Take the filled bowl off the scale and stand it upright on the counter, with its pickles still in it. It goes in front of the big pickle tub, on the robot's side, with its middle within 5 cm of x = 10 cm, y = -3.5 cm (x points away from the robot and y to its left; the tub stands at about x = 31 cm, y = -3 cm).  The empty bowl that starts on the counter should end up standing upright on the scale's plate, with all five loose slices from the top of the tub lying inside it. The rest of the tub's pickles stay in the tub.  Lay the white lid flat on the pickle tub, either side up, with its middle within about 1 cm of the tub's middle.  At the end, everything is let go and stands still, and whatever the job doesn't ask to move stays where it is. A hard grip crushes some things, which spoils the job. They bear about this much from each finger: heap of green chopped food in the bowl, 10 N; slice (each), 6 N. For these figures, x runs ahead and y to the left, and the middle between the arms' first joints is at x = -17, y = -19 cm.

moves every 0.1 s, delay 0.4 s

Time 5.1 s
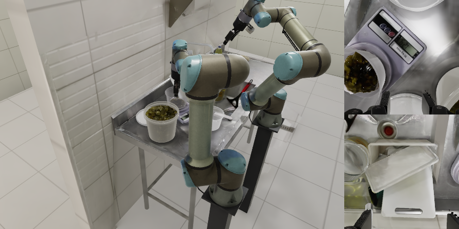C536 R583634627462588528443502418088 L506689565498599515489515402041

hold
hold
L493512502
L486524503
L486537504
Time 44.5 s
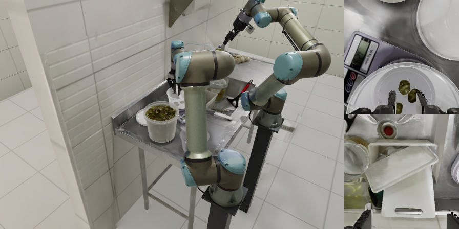C536 R583634627462588528443502418088 L504696580500600499410500543026

L478497435500488500511
L479503438501488500500
L484506453501491500500
L488504466500493500500
L494501484
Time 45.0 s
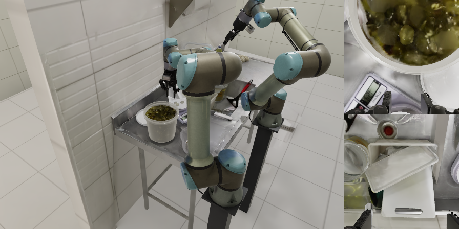C536 R583634627462588528443502418088 L494688550500600499403501525038

L497499493
hold
hold
hold
L500510500501505500500
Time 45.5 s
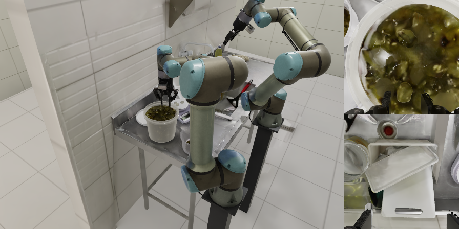C536 R583634627462588528443502418088 L489690536501600499401501516038

L501522500501510500500
L501526500500509500500
L501521500500504500500
L500511501500500500482
L500506500500500500482
L500502500499500500482
L501501500
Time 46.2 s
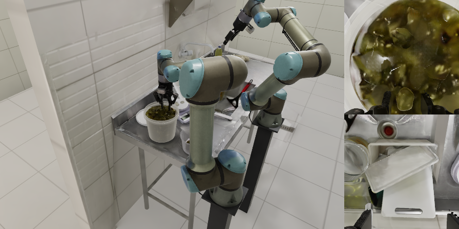C536 R583634627462588528443502418088 L489697536500600500403500525038

hold
hold
hold
hold
L500487501
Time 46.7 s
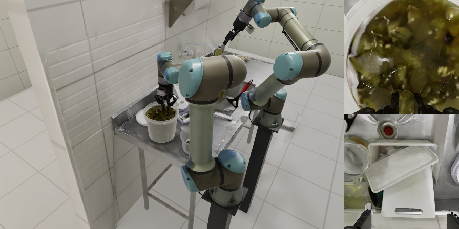C536 R583634627462588528443502418088 L490698536500600500403500525020

L500473501
L504465514501498500500
L508468527501495500500
L515482549500492500500
L519495561499491500500
L522508569500489500500
L521512568500487500500
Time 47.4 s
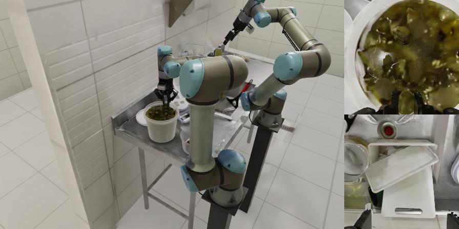C536 R583634627462588528443502418088 L491688541500600501402500522020

L521517568500486500500
L521517568500487500500
L520518564500488500500
L519517562500489500500
L515513547499491500500
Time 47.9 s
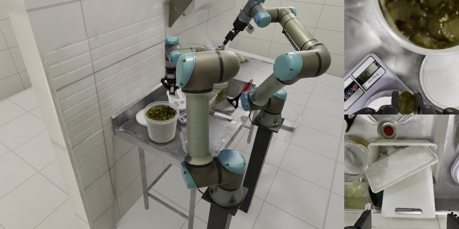C536 R583634627462588528443502418088 L500690571500600500400500504020

L511510535499494500500
L505505516500497500500
L502503506
hold
L500498499
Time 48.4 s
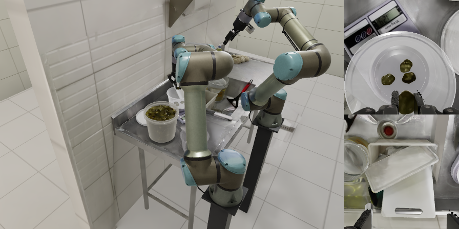C536 R583634627462588528443502418088 L508696596500600500401500488020

hold
hold
hold
hold
hold
hold
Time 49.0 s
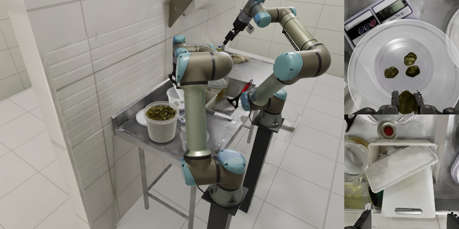C536 R583634627462588528443502418088 L508697598500600500401500487020

L499514500
L499529500
L499548501
L500556500
L500549500
L500537500
L500519500499500500507
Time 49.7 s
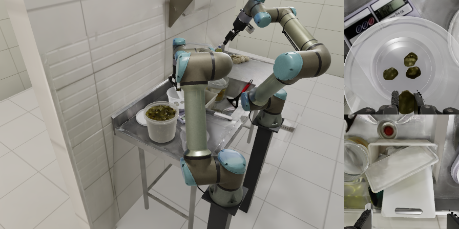C536 R583634627462588528443502418088 L508705598500600501401500487020

L500510500499500500507
L500503500499500500507
L500502501
hold
hold
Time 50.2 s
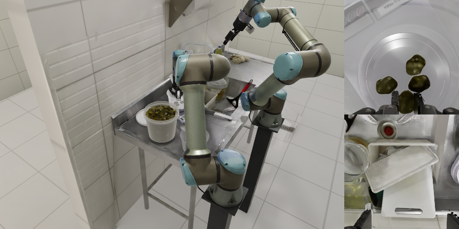C536 R583634627462588528443502418088 L508719598500600500401500487026

hold
hold
hold
hold
L500487500
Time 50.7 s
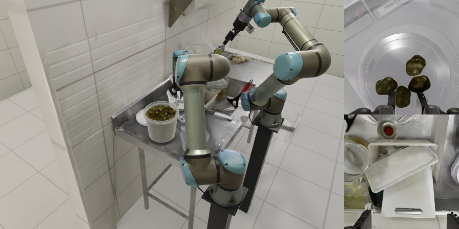C536 R583634627462588528443502418088 L508720598500600500401500487027

L500473500
L499449498
L498435496
L493439475501496500500
L487451456501492500500
L482468437501488500500
L481475433500488500500
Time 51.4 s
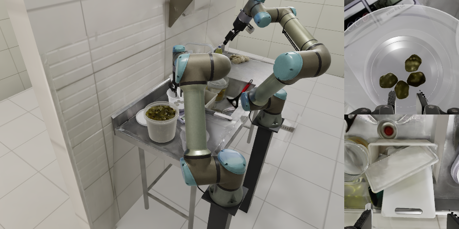C536 R583634627462588528443502418088 L508705597500600499401500487027

L480482429500487500500
L480482431500488500500
L480488430501488500511
L480493429501488500511
L480500428501487500511
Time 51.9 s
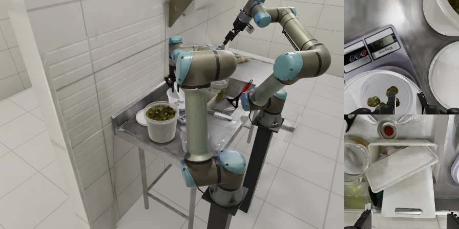C536 R583634627462588528443502418088 L501690571500600499404500471027

L480503429500487500500
L481505431500488500500
L482505434500489500500
L486504449501491500500
L490503463500494500500
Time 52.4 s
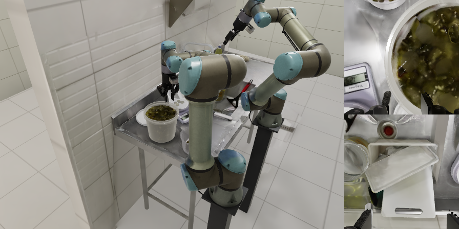C536 R583634627462588528443502418088 L492688539500600500412500452038

L495501482500497500500
L498500492
hold
hold
L500511498
